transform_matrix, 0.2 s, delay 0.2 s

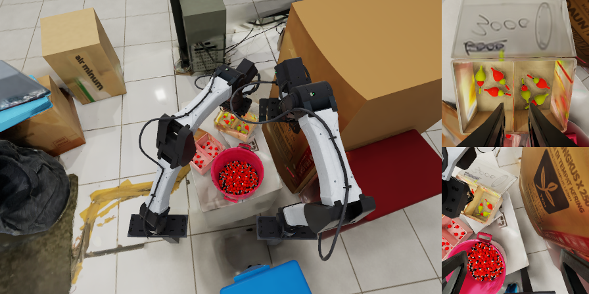R 276 -178 304, 48 -1 -88, -2 -100 0, 98. L 397 -55 150, 22 -12 -97, -47 -88 1, 26. Camera -165 -15 914, 47 2 -88, 2 -100 -2
right matrix: 0.879 -0.017 0.476 0.276 -0.013 -1.000 -0.011 -0.178 0.476 0.004 -0.879 0.304; gripper: 0.098
left matrix: 0.856 -0.467 0.223 0.397 -0.450 -0.884 -0.125 -0.055 0.255 0.006 -0.967 0.150; gripper: 0.026

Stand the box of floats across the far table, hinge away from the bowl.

left matrix: 0.854 -0.474 0.215 0.405 -0.460 -0.880 -0.115 -0.055 0.244 -0.001 -0.970 0.119
